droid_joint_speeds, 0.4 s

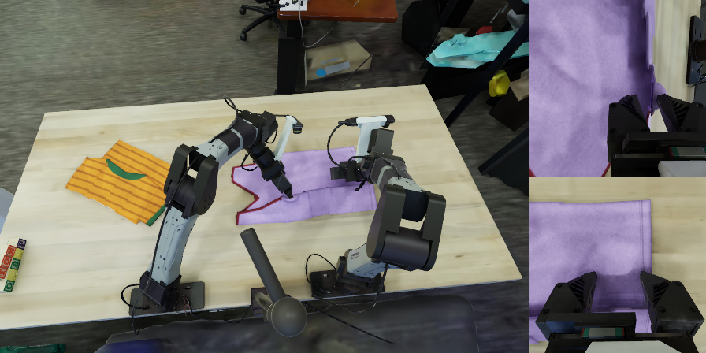R joints -19 86 46 -24 -10 -18, 331 -328 22, 46 2 -89, 3 -100 -1, 69. L joints -36 137 114 -74 46 42, 275 -119 56, -48 -54 -69, -80 -6 60, 28. Camera -112 -20 851, 48 -3 -87, -8 -100 -1

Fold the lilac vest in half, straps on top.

[0.19, 0.03, 0.28, -0.29, 0.18, 0.53, 0.26, 0.19, -0.29, -0.30, 0.16, 0.18, 0.02, 0.58]
